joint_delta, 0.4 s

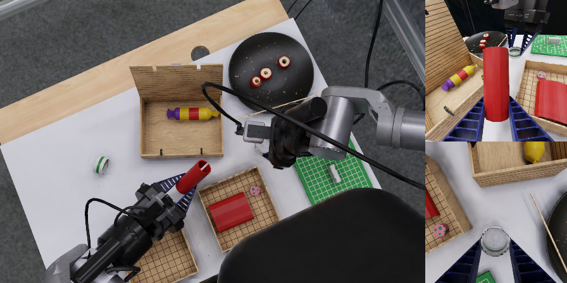R joints -25 -49 57 -97 -47 46 -100, 274 -155 46, 16 36 -92, 86 -51 -5, 42. L joints -36 45 -96 -73 45 -36 100, 270 42 92, 33 -87 -36, -94 -32 -11, 33. Camera 171 29 1129, 15 -7 -99, -43 -90 0

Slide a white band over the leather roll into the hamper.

R485465444363375510543488 L500500500500500500500488
